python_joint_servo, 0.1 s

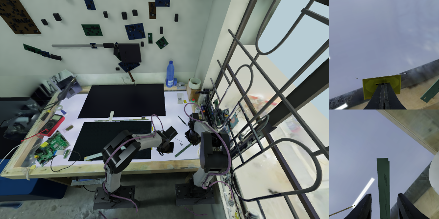R joints -4 97 54 -45 4 51, 284 -249 42, 5 -8 -100, -82 -57 1, 26. L joints -50 111 64 -29 5 -38, 239 -83 16, 9 -24 -97, -23 -95 21, 0. Camera -92 -28 878, 62 -4 -79, -4 -100 2
right.servo_j([-0.063, 1.687, 0.950, -0.782, 0.071, 0.898])
right.gripper.move(0.026)
left.servo_j([-0.870, 1.939, 1.123, -0.509, 0.083, -0.658])
left.gripper.move(0.000)

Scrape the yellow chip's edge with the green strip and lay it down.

right.servo_j([-0.111, 1.606, 1.055, -0.958, 0.070, 0.844])
right.gripper.move(0.027)
left.servo_j([-0.870, 1.920, 1.138, -0.542, 0.083, -0.659])
